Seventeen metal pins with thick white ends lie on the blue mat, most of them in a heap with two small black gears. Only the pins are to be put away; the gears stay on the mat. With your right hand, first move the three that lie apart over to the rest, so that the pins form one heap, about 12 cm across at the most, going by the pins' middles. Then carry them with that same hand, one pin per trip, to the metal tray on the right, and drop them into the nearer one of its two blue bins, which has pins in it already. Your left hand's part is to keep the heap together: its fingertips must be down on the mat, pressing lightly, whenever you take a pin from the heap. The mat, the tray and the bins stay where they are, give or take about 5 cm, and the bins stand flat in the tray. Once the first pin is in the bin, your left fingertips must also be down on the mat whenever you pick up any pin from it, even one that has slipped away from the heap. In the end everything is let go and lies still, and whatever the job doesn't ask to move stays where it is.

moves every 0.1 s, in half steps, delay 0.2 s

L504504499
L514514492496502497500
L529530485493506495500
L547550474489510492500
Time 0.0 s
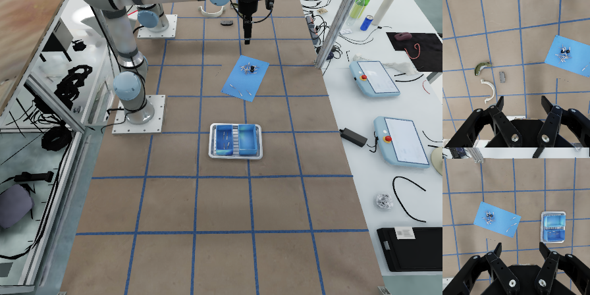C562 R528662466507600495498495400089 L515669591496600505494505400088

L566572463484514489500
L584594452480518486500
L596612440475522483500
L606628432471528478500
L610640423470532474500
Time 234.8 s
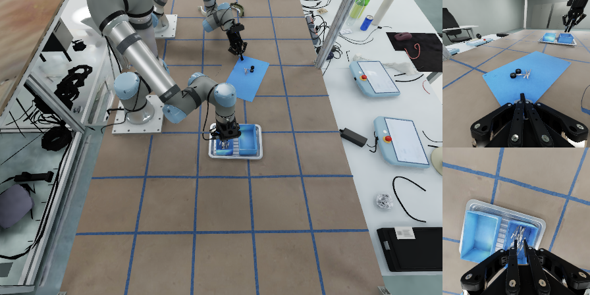C562 R506732384500600500404500474018 L534746534537555425410500456000

R564500563502476500500 L498504502
R602502610502462502500 L498504502
R637504663502446502500 L500504502
R663506721500434502500 L500504502
R630506687500444502500 L498504502
R634508732500436500500 L498504502
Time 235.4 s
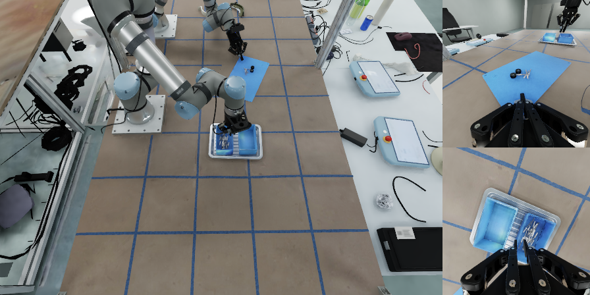C562 R519732398500600500410500457018 L534746534537555425410500456000

R630512776500430500500 L498504502
R600512730500444500500 L498504502
R595516782500434500500 L498504502
R563514713500452500500 L500504502
R555518766500442502500 L500504502
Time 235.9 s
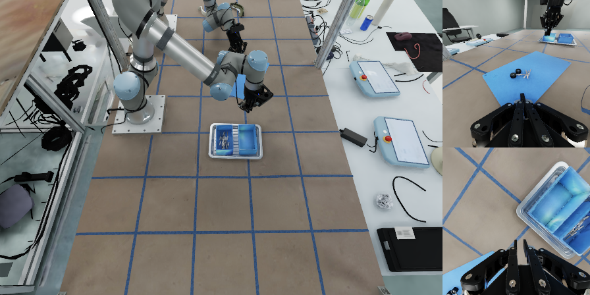C562 R539732433500600500428500430018 L534746534537555425410500456000

R536514704500456502500 L498504502
R526518759500446502500 L498504502
R514516700500460500500 L498504502
R502520746500452500500 L498504502
R485522772500446500500 L498504502
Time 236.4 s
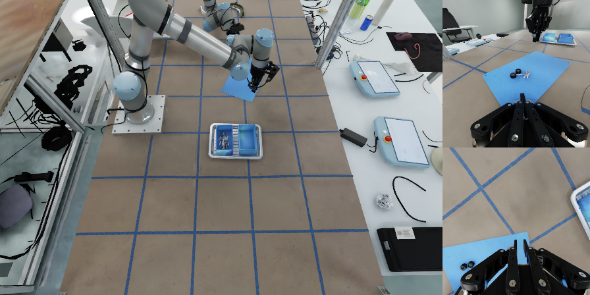C562 R546734469500600499450500414018 L534746534537555425410500456000

R482520722500456500500 L500504502
R469520726500456500500 L500504502
R463520701500462502500 L498504502
R465518666500468502500 L498504502
R472514617500478502500 L498504502
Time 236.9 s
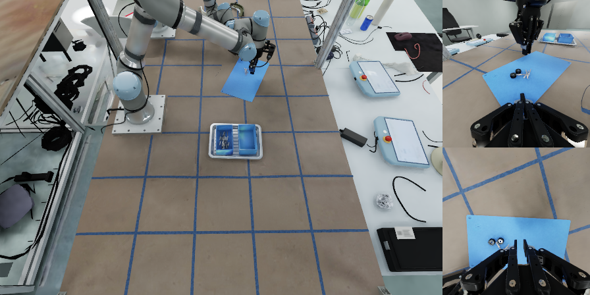C562 R544736503500600500471500404018 L534746534537555425410500456000

R481510572500486500500 L498504502
R487508538500492500500 L498504502
R492506519 L500504502
R496506509 L500504502
R497506506 L500504502
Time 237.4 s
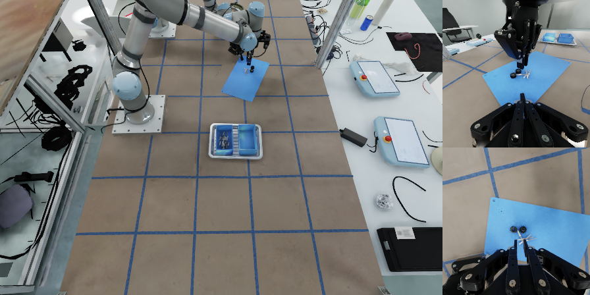C562 R541737517500600500480500402018 L534746534537555425410500456000

R499506504 L498504502
R500504502 L498504502
R500504502 L498504502
R498504502 L498504502
R498504502 L498504502
R498506502 L500504502
R498506502 L500504502
R498506502 L500504502
R498506502 L498504502
R494508497500488502495 L498504502
R491510494500474502495 L498504502
R486510489500462502495 L498504502
R484510485500456500490 L498504502
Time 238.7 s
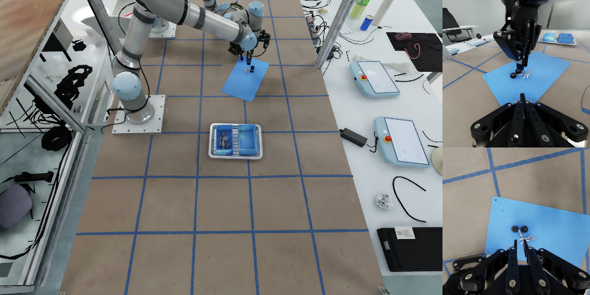C562 R541738517500600500483500401018 L534746534537555425410500456000

R485510483500452500500 L498504502
R485506481500450500500 L500504502
R490504486500462500500 L500504502
R494506489500474500505 L500504502
R497508493500484500506 L498504502
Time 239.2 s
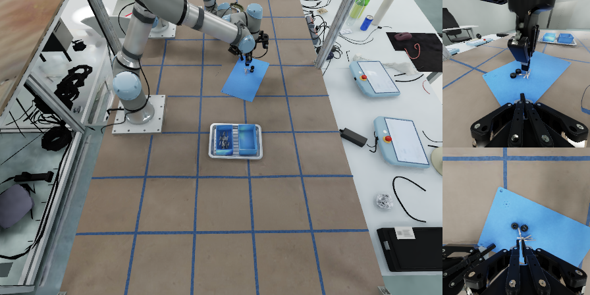C562 R538740515500600499507500400008 L534746534537555425410500456000

R499510496500492500506 L498504502
R499512496500496500505 L498504502
R498514498 L498504502
R498516498 L498504502
R500516498 L500504502
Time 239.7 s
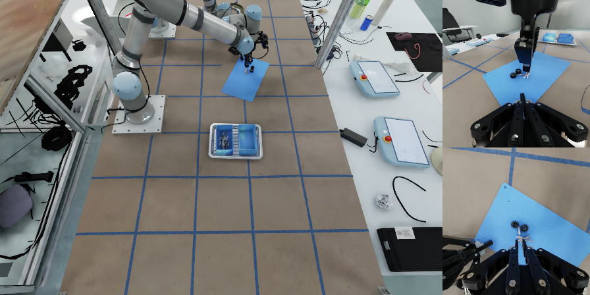C562 R538741515500600500514500401014 L534746534537555425410500456000

R500514498 L498504502
R500514498 L498504502
R500512498 L498504502
R498512498 L498504502
R498512498 L498504502
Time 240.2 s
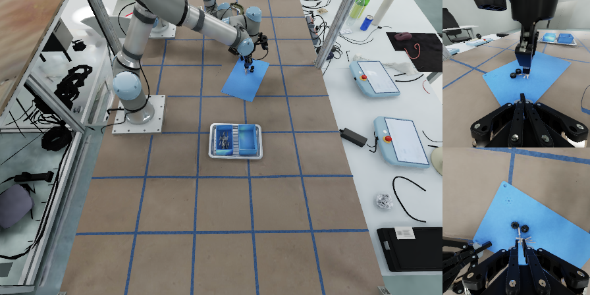C562 R538743515500600500514500401014 L534746534537555425410500456000

R498510498 L498504502
R500510498 L500504502
R500510498 L500504502
R500510498 L500504502
R500510498 L498504502
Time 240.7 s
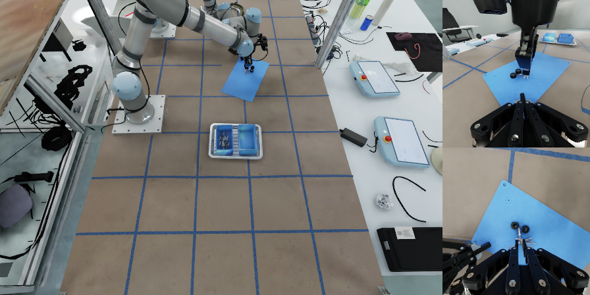C562 R538744515500600500514500401014 L534746534537555425410500456000

R498510498 L498504502
R498510498 L498504502
R498508498 L498504502
R500506498 L498504502
R500504498 L500504502
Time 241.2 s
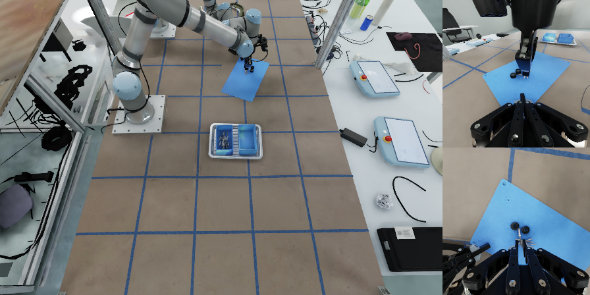C562 R538745515500600500514500401014 L534746534537555425410500456000

R500504498 L500504502
L500504502
L498504502
L498504502
L498504502
L498504502
L498504502
L498504502
L500504502
L500504502
R498500500500500500487 L500504502
R500500500500500500487 L498504502
R500498500500500500487 L498504502
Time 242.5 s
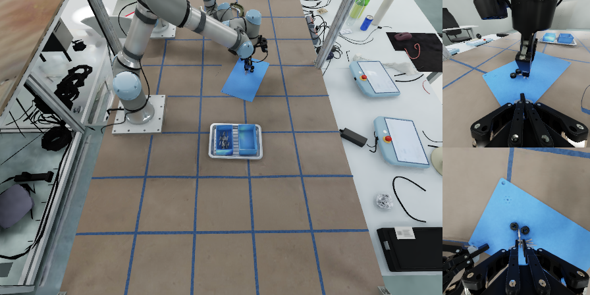C562 R538746515500600499514499401014 L534746534537555425410500456000

L498504502
R500488500 L498504502
R500480500 L498504502
R500468500 L498504502
R502458500 L500504502
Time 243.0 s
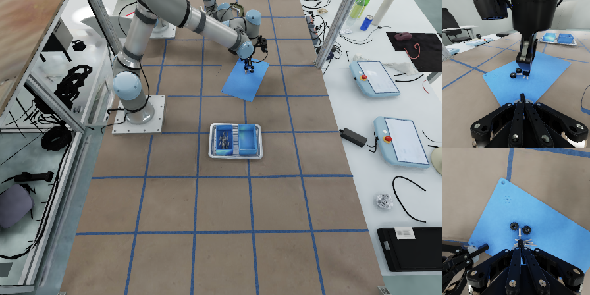C562 R538746514499600499514499401002 L534746534537555425410500456000

R502450500 L500504502
R502446500 L500504502
R502444500 L498504502
R502444502 L498504502
R502448502 L498504502
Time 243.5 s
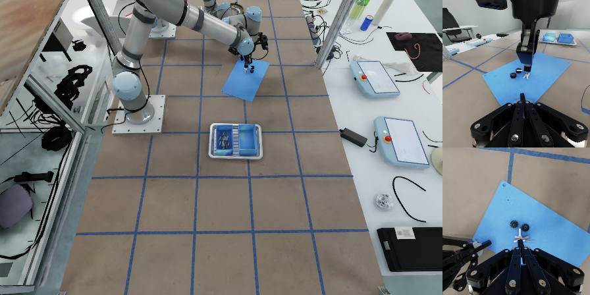C562 R538741514499600499514499401002 L534746534537555425410500456000

R502460502 L498504502
R502472502 L498504502
R502482502 L498504502
R502488502 L498504502
R502492502 L498504502
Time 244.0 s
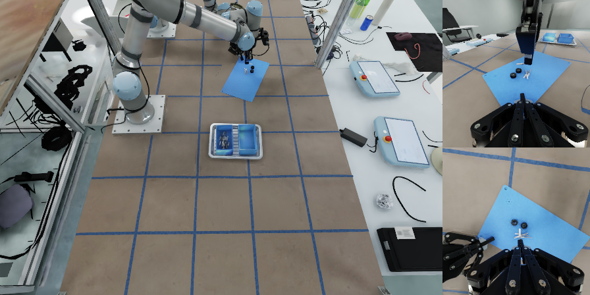C562 R538735514499600499514499401002 L534746534537555425410500456000

R502496500 L500504502
L500504502
L500504502
L498504502
L498504502
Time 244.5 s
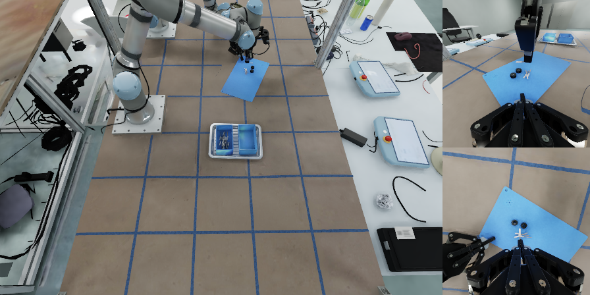C562 R538734514500600500514500401002 L534746534537555425410500456000

L498504502
L498504502
L498504502
R503500486500504500498 L498504502
R508498445500516500498 L500504502
R515494383500534500498 L500504502
R521486309500556500498 L498504502
R516480238500578500498 L498504502
R508484278500566500498 L498504502
R491482238500580500498 L498504502
R466484207500592500498 L498504502
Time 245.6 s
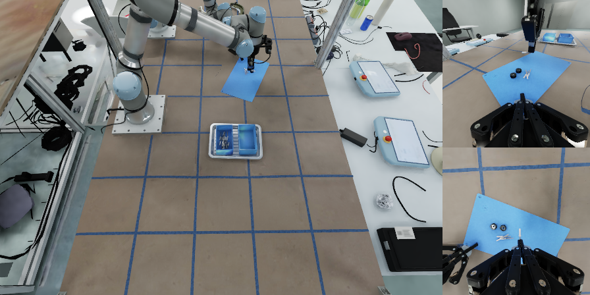C562 R541732490500600499489499401002 L534746534537555425410500456000

R466488262500576500498 L498504502
R440488231500590500498 L500504502
R448492305500566498498 L500504502
R421492276500580498498 L498504502
R394494259500592498498 L498504502
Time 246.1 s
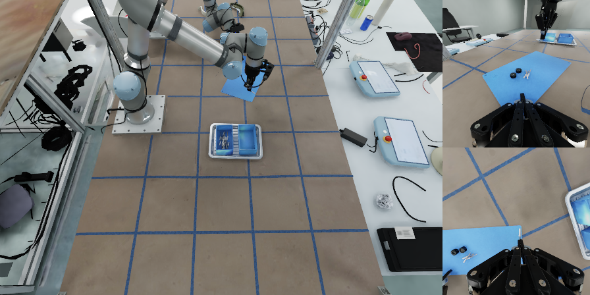C562 R536730452499600499449499414002 L534746534537555425410500456000

R410496304500576500498 L498504502
R389500299500584500498 L498504502
R376502312500584500498 L498504502
R368504323500584500498 L498504502
R374506347500578500498 L500504502
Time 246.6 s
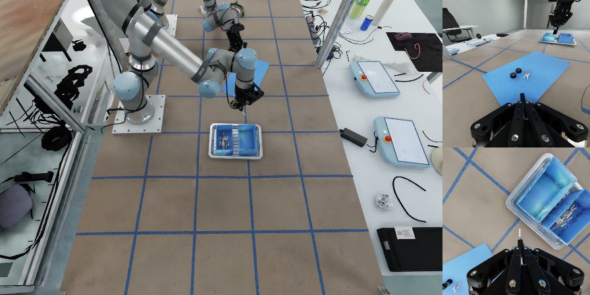C562 R522730420500600499419499442002 L534746534537555425410500456000

R397506385500560500498 L500504502
R430504426500540500498 L500504502
R459502460500524498498 L498504502
R477500480500512498498 L498504502
R490500490500506498498 L498504502
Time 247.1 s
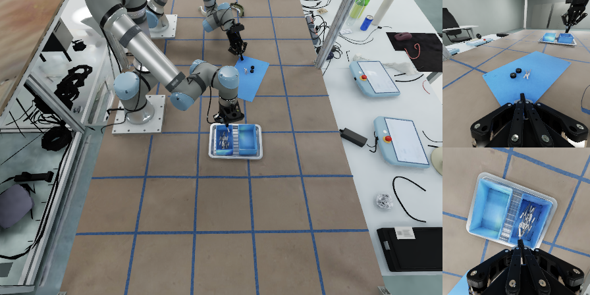C562 R507731401499600499404499471002 L534746534537555425410500456000

R495500495 L498504502
L498504502
L498504502
L500504502
L500504502
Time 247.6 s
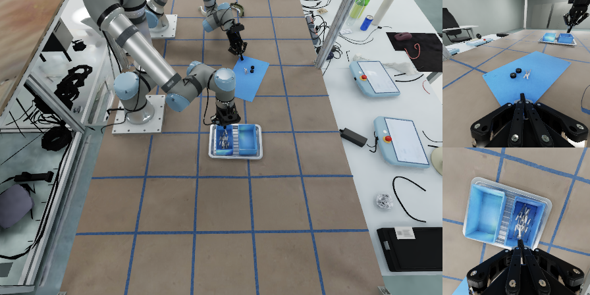C562 R506731400500600500404500473002 L534746534537555425410500456000

L498504502
L498504502
L498504502
L498504502
L498504502
R500510502 L500504502
R500520502 L500504502
R500528502 L498504502
R500534502 L498504502
R500534500 L498504502
R500532500 L498504502
R500528500 L498504502
R500522502502500502516 L500504502
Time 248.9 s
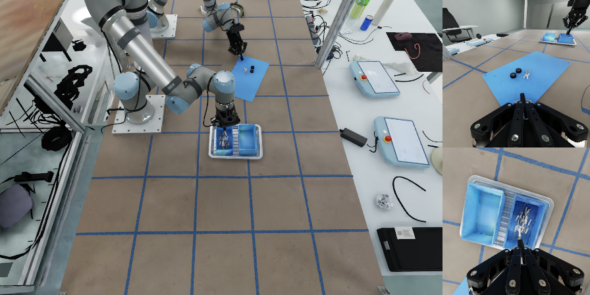C562 R505734400500600500404500474002 L534746534537555425410500456000

R500520502502500502516 L500504502
R500502502500500502516 L498504502
R502486500500500500516 L498504502
R502470500 L498504502
R502460500 L498504502
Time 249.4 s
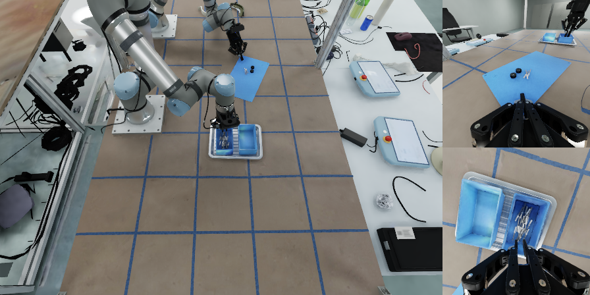C562 R505737400500600500404500474018 L534746534537555425410500456000

R502466500 L498504502
R502476500 L500504502
R502486500 L498504502
R502492500 L500504502
L498504502
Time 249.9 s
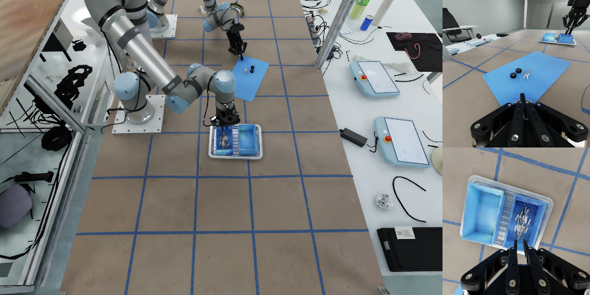C562 R505733400500600500404500474018 L534746534537555425410500456000

L498504502
L498504502
L498504502
L498504502
L498504502
L498504502
L500504502
L500504502
L498504502
L498504502
L498504502
L498504502
L498504502
R507500507 L500504502
R527500527500496500500 L500504502
R559500564500492500500 L500504502
R595500611500488500500 L498504502
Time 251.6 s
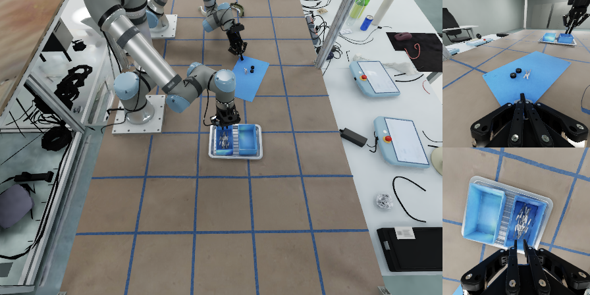C562 R506732401500600500404500473018 L534746534537555425410500456000

R626502666500484500500 L498504502
R646506722500480500500 L498504502
R618506688500484500500 L498504502
R618512731500480500500 L498504502
R611518772500478500500 L498504502
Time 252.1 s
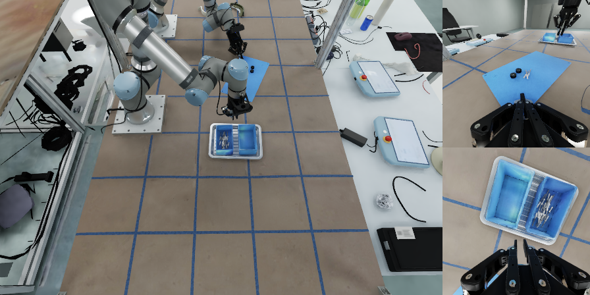C562 R520733419500600500406500467018 L534746534537555425410500456000

R584516727500482500500 L500504502
R574520772500480500500 L498504502
R548516706500486500500 L500504502
R537522751500484500500 L498504502
R521526786500482500500 L498504502
